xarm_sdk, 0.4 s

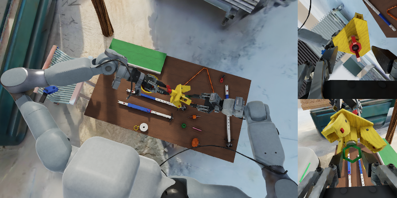R 401 -190 546, -2 94 -33, 100 1 -6, 36. L 403 -79 585, -2 -93 -35, 65 26 -72, 65. Camera 115 -83 1541, 23 7 -97, 30 -95 0
right.set_servo_cartesian([401.0, -190.3, 545.5, -170.3, -70.3, 81.2])
right.set_gripper_position(301)
left.set_servo_cartesian([402.9, -79.3, 585.1, -116.3, 36.9, 162.4])
left.set_gripper_position(547)

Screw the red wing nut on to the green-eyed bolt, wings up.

right.set_servo_cartesian([401.2, -190.3, 545.4, -170.4, -70.3, 81.3])
right.set_gripper_position(0)
left.set_servo_cartesian([403.7, -78.5, 584.6, -111.4, -7.7, 182.2])
left.set_gripper_position(556)
